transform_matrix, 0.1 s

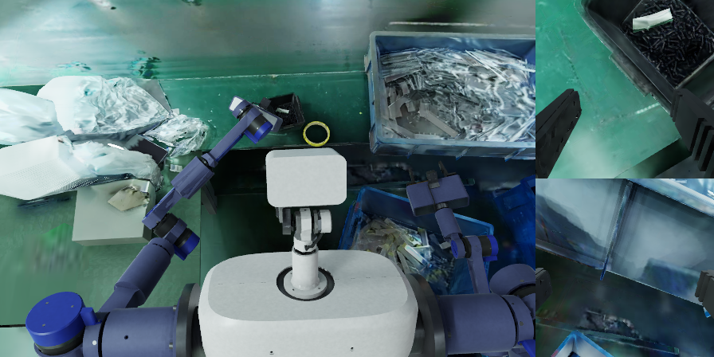R 437 -435 95, 93 -1 -37, 10 -95 29, 82. L 642 58 92, 41 -19 -89, -52 -85 -5, 49. Camera 14 59 1218, 35 -1 -94, -4 -100 -1
right matrix: 0.354 0.104 0.930 0.437 0.309 -0.951 -0.011 -0.435 0.883 0.291 -0.369 0.095; gripper: 0.082
left matrix: 0.751 -0.517 0.411 0.642 -0.482 -0.854 -0.194 0.058 0.451 -0.052 -0.891 0.092; gripper: 0.049

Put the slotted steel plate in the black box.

right matrix: 0.355 0.104 0.929 0.437 0.309 -0.951 -0.012 -0.435 0.882 0.291 -0.370 0.095
left matrix: 0.694 -0.632 0.344 0.617 -0.608 -0.771 -0.190 0.117 0.385 -0.077 -0.920 0.088; gripper: 0.042
